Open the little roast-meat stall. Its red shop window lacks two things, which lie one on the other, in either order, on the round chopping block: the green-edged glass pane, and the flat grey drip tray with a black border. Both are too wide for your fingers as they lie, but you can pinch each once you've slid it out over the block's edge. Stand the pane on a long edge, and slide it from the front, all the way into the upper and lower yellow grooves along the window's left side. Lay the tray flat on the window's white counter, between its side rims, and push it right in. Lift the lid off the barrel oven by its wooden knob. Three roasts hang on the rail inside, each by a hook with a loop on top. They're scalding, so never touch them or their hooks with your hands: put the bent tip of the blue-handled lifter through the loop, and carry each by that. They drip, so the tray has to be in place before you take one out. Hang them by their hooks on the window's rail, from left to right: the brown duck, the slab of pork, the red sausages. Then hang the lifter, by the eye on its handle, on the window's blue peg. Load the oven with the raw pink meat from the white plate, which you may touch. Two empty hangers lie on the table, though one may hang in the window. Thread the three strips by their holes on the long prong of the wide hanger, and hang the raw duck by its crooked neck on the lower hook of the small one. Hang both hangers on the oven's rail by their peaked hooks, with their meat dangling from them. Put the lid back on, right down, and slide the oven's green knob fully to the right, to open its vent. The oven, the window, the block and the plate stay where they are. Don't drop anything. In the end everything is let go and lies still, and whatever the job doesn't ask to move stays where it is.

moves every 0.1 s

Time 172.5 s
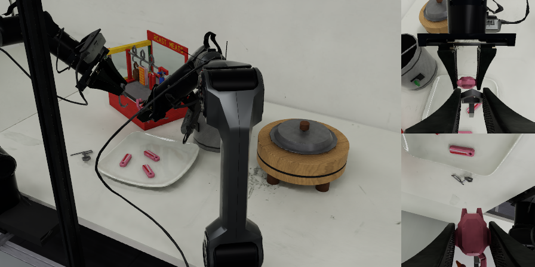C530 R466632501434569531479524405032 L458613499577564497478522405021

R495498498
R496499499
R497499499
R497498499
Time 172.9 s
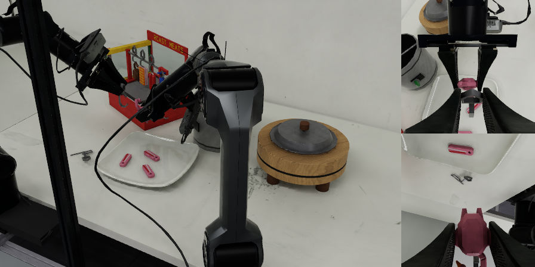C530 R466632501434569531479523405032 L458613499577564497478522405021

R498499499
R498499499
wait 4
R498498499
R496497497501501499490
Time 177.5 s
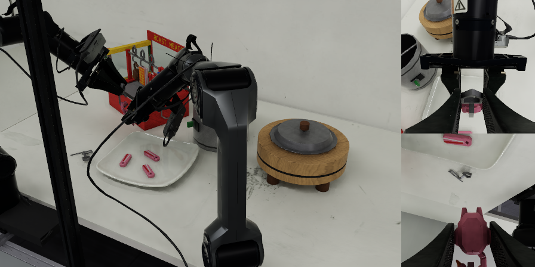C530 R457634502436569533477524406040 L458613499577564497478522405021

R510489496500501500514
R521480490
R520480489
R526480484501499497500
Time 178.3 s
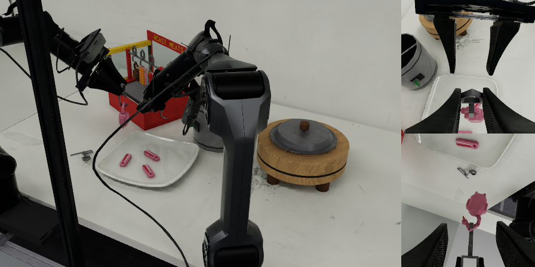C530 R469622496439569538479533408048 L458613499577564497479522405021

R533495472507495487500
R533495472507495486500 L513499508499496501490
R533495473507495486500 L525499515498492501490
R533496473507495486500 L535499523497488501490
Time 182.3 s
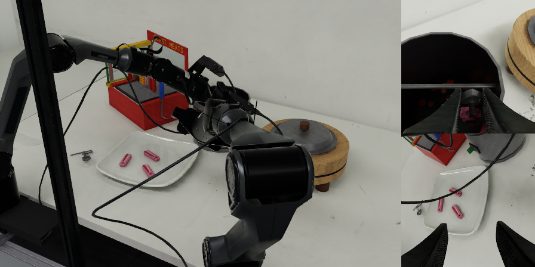C530 R499631475478558578588546490048 L517644543573560534543499410021

R483530519513486482500 L500498502
R480531520513486483500 L500498502
R486522515510489488500 L500499502
R485522515510490489500
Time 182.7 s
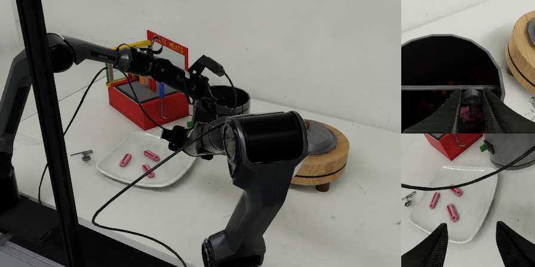C530 R493641481476554581595532507048 L517644544573559535543499410021

R482524517510489489500
R482525516509490489500
R480525517509489488500
R480525518510489489500
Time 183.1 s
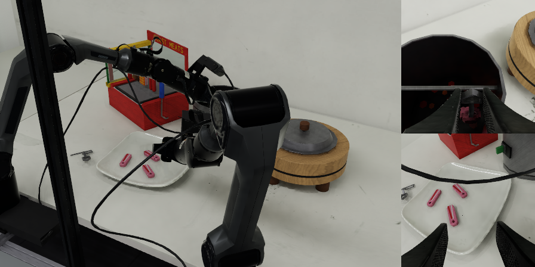C530 R488648486473550583596521519048 L517644544573558535544499410021

R480524517509490490500
R486516511507493493500
R488512508506493494500
R489510509506494494500
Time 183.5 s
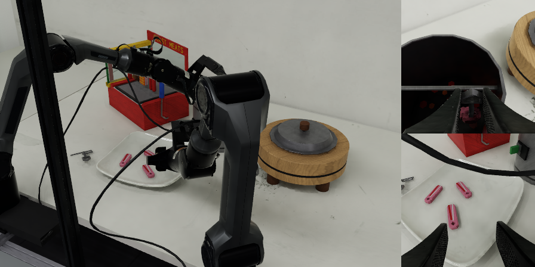C530 R483656491470546584595511528048 L517644544573558535544499410021

R488510509506494495500
R489507509506494495500
R491505508505495496500
R492503506504496497500
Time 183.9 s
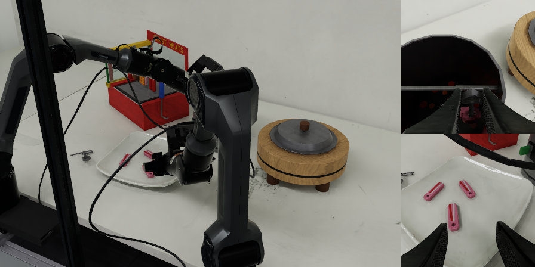C530 R480659494469545584594505533048 L517644544573558535544499410021

R492503505504496497500
R492503505504496497500
R492503506504496497500
R493501505503496498500
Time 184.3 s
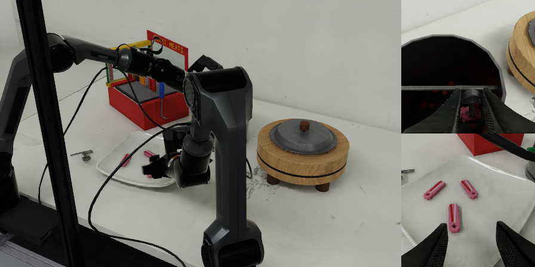C530 R479661495468544584594502535048 L517644544573558535543499410021

R495499503503497499500
R496498501502498499500
R497498501
R498498501
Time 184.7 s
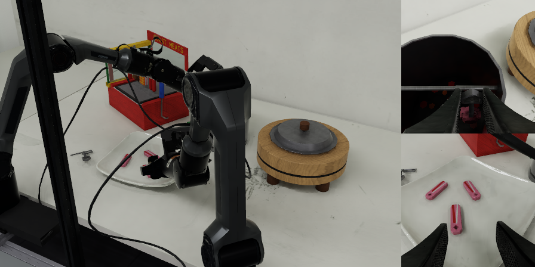C530 R478661496467543584593500537048 L517644544573558535543499410021

R498498501
R499498500
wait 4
L504499501
L509498502500500501490
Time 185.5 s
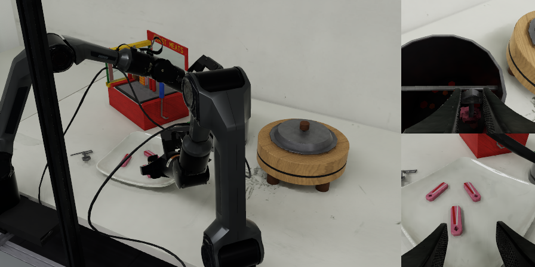C530 R478661496467542584593500537048 L517644544573558535543500410021

L513498504
L514499504
L512503504
L510504503
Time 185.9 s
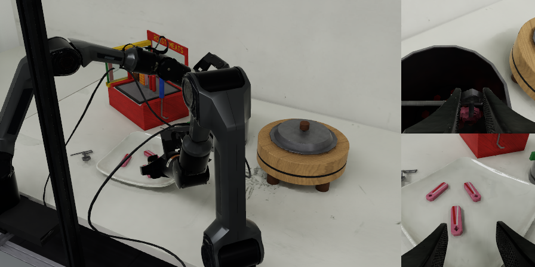C530 R478661496466542584593500537048 L521643547573558536544501410022

L507507501
L504509499
L502508498
L501508498
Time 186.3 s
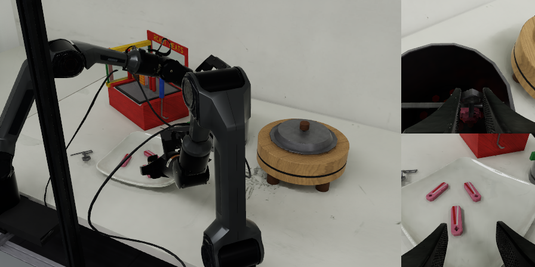C530 R478661496466542584593500537048 L522645547573559536544501410022

L501509498
L501508499
L502507499
L502504498
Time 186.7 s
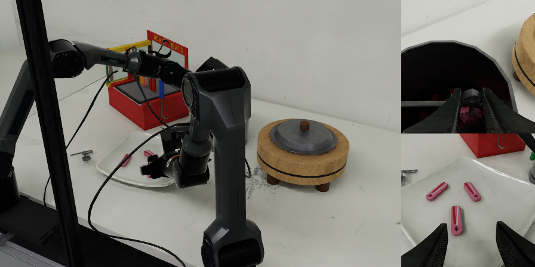C530 R478661496466542584593500537048 L522646547572559536543502410022

L502504498
L502504498
L502504498
L501504499
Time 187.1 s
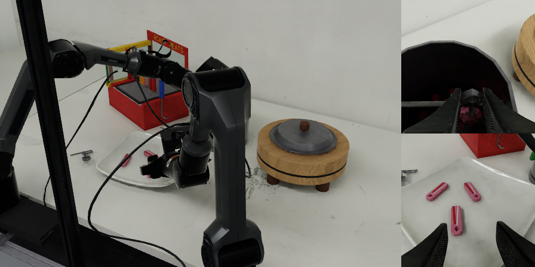C530 R478661496466542584593500537048 L522646547573559536543501410022

L501503499
L501504499
L501503499
L501503499
L501503499
L501503499
L501503499
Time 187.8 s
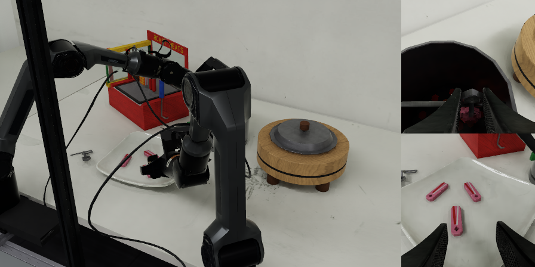C530 R478661496466542584593500537048 L522646547573559536544501410022

L500502499
L500502499
L500502499
L500502499
L500502499
L500502499
hold
L500502499
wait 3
L499501502499500503490
L498501504497499506490
L498501505496499509490
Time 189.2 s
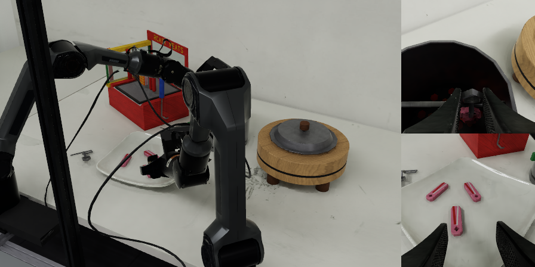C530 R478661496466542584593500537048 L523646547571561535544499410022

L496501505496500510490
L496501505498500507490
L496501505499500505490
L496501505500500503490
